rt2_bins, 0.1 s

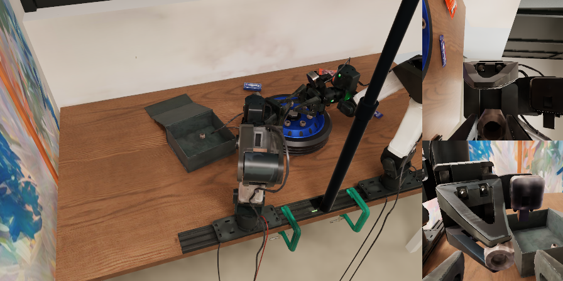R 259 5 227, -3 100 0, 100 3 -5, 52. L 257 28 232, 44 -90 -3, 3 -1 100, 20. Camera -487 511 912, 68 -21 -70, -29 -96 0

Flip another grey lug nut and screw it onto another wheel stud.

0 128 128 128 128 128 128 117 128 128 128 128 128 128 231
